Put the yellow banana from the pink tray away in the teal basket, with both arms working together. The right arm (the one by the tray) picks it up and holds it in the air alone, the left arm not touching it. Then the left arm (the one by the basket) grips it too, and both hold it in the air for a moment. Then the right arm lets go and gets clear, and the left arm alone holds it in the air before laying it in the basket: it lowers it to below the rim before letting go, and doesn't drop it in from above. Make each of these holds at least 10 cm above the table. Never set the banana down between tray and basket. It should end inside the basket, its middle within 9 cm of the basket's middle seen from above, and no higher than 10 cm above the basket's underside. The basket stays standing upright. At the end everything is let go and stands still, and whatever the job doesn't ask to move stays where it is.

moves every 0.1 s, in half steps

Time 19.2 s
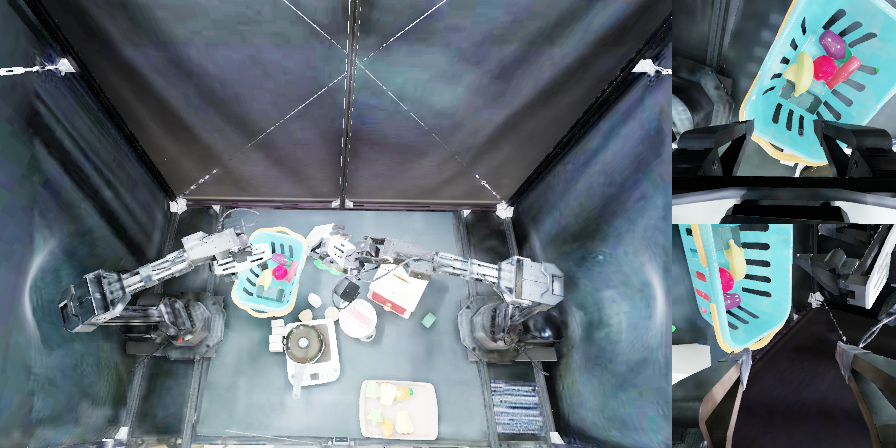C564 R484734339423562514439422510061 L437758337497600502405498467061

L498482496
L506492503
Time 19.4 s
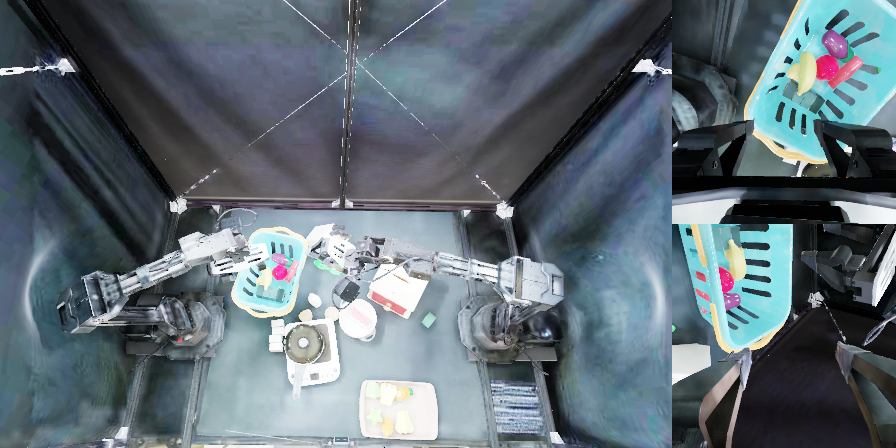C564 R484734339423562514439422510061 L436757336497600502405498467061

L509492502
L509492502
L509492502
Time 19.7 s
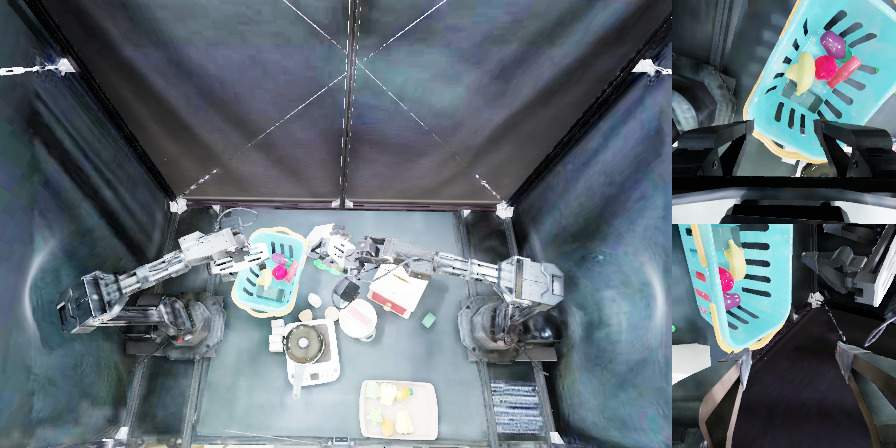C564 R484734339423562514439422510061 L436757337498600502405499467061

L506496503
L506500500
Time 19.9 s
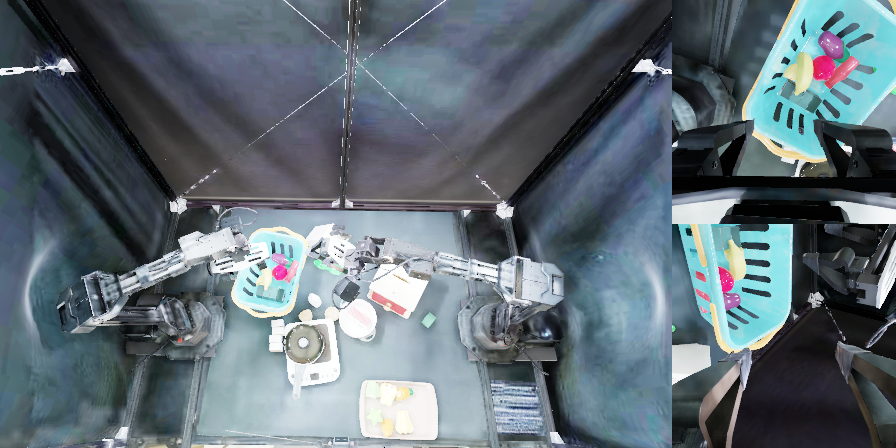C564 R484734339423562514439422510061 L437756337498600502405499468061

hold
hold
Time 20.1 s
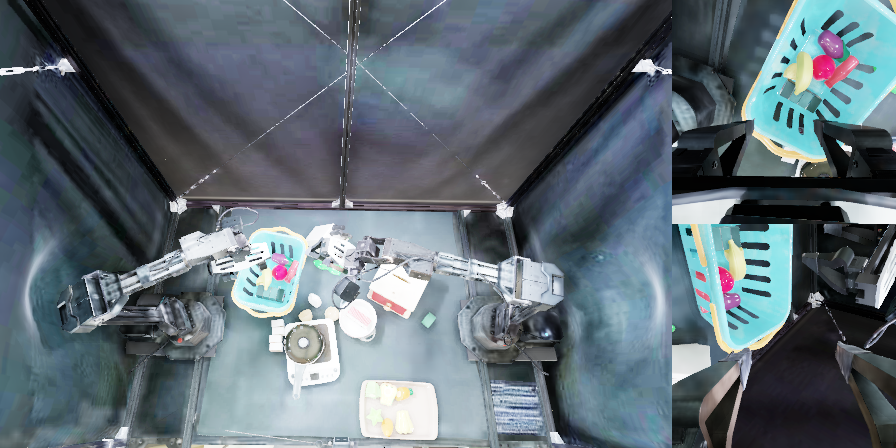C564 R484734339423562514439422510061 L437756337498600502405499468061

hold
hold
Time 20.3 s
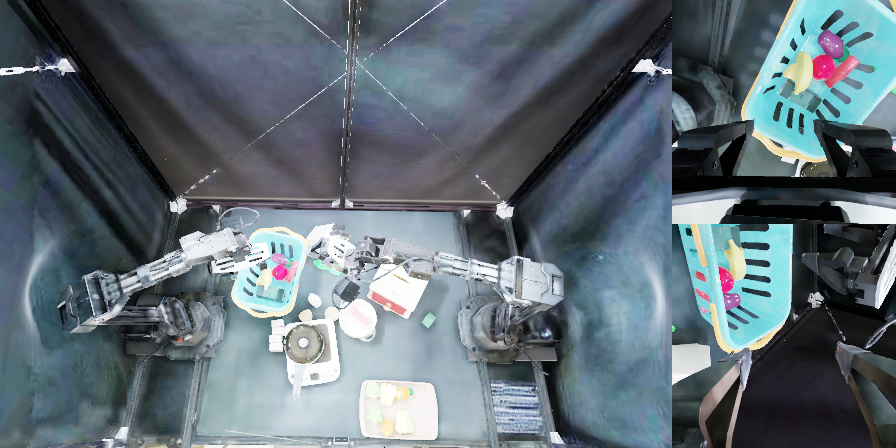C564 R484734339423562514439422510061 L437756337498600502405499468061

hold
hold
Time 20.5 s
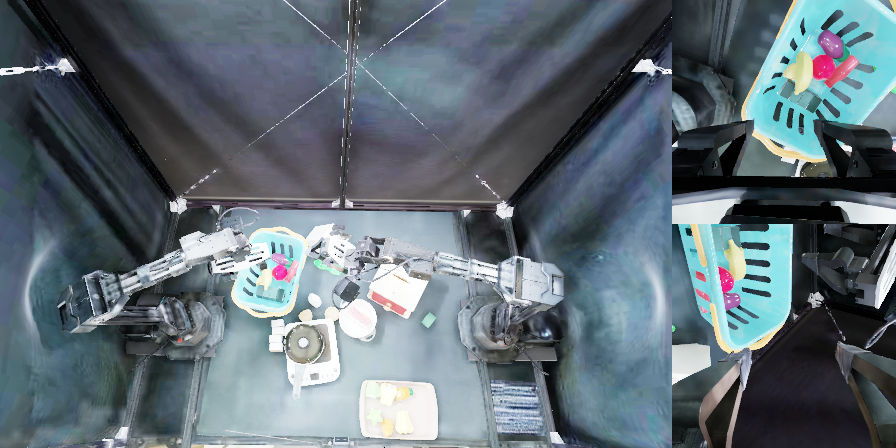C564 R484734339423562514439422510061 L437756337498600502405499468061

hold
hold
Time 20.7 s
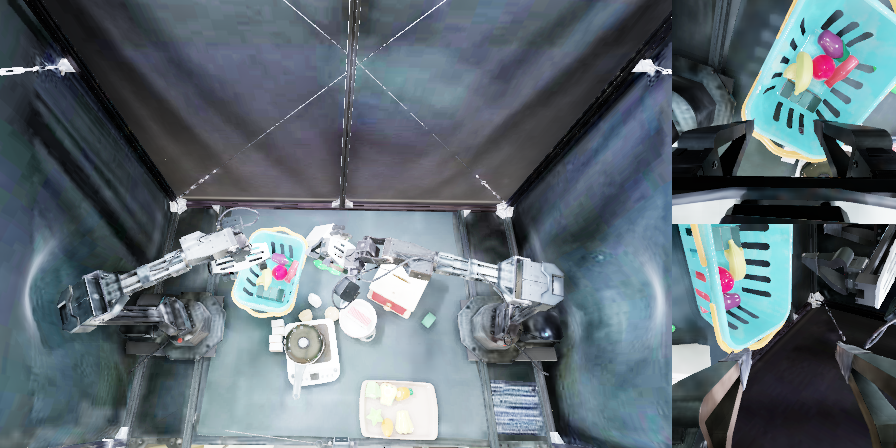C564 R484734339423562514439422510061 L437756337498600502405499468061

hold
hold
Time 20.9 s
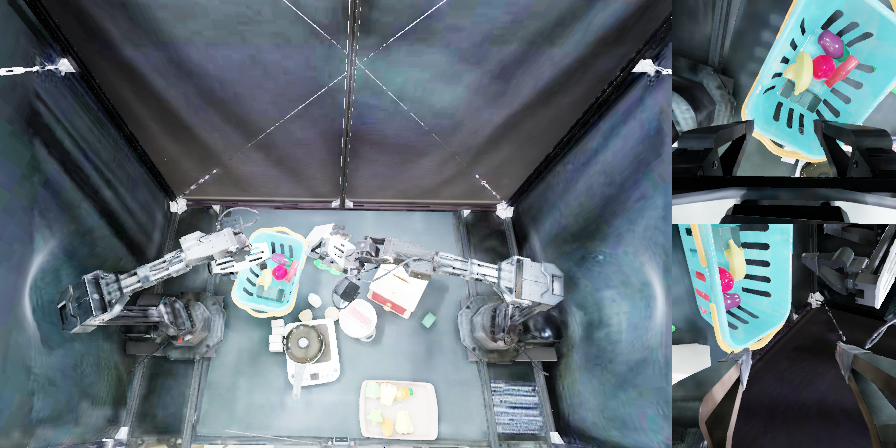C564 R484734339423562514439422510061 L437756337498600502405499468061

hold
hold
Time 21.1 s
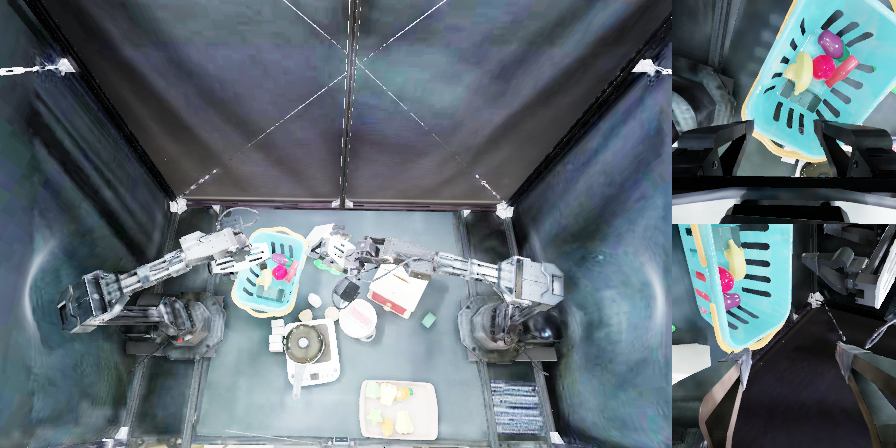C564 R484734339423562514439422510061 L437756337498600502405499468061

done
